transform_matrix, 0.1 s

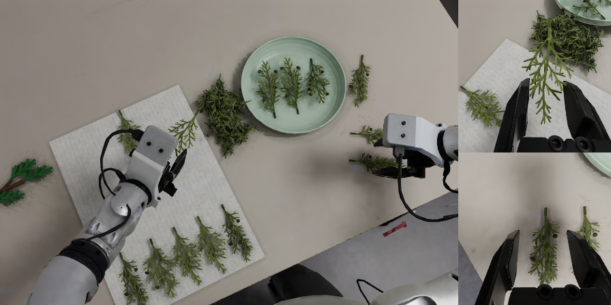R 234 -280 51, 30 57 -77, 88 -48 -2, 46. L 372 42 81, 56 -62 -54, -80 -59 -15, 32. Camera 89 54 926, 27 -11 -96, -36 -93 0
right matrix: 0.383 0.875 0.295 0.234 0.669 -0.483 0.565 -0.280 0.638 -0.019 -0.770 0.051; gripper: 0.046
left matrix: 0.229 -0.795 0.561 0.372 -0.514 -0.588 -0.624 0.042 0.826 -0.145 -0.544 0.081; gripper: 0.032

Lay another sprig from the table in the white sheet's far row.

right matrix: 0.402 0.859 0.316 0.230 0.660 -0.511 0.550 -0.294 0.634 -0.012 -0.773 0.049
left matrix: 0.310 -0.660 0.685 0.392 -0.446 -0.737 -0.508 0.062 0.839 -0.148 -0.523 0.079; gripper: 0.000
